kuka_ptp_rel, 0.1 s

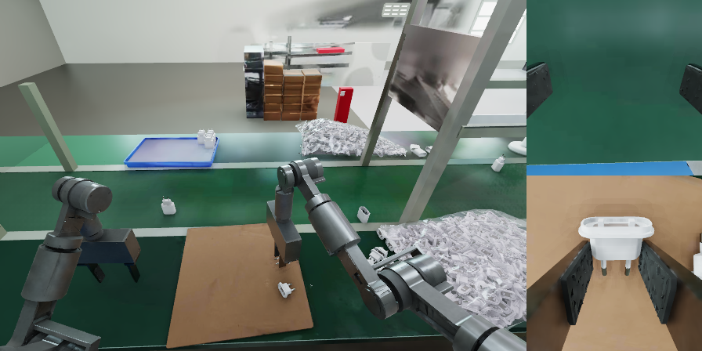R joints 159 -110 -102 -36 5 107 98, 548 -53 38, -1 0 -100, -96 -28 1, 33. L joints -118 -89 105 -108 -12 135 -22, 472 415 56, -1 -1 -100, 1 -100 1, 94. Torso joints 171. Base. Camera 57 1 710, 81 0 -58, 0 -100 0

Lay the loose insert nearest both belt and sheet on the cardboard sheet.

R: PTP_REL {A1 -0.01, A2 0.00, A3 0.00, A4 0.03, A5 0.00, A6 -0.53, A7 0.00}
R: GRIP(27.0)
